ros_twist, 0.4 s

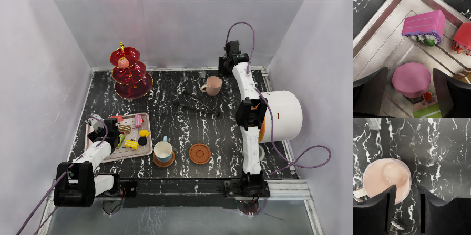R 583 -244 135, 59 4 -80, 0 -100 -5, 32. L 258 390 37, 52 61 -60, 76 -65 -1, 68. Camera -168 -4 953, 51 2 -86, 0 -100 -2

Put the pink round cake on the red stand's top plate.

right_twist: {linear: {x: 0.000, y: 0.000, z: -0.002}, angular: {x: 0.00, y: 0.01, z: 0.00}}
right_gripper: {position: 0.032}
left_twist: {linear: {x: 0.000, y: 0.000, z: 0.000}, angular: {x: 0.00, y: 0.00, z: 0.00}}
left_gripper: {position: 0.069}
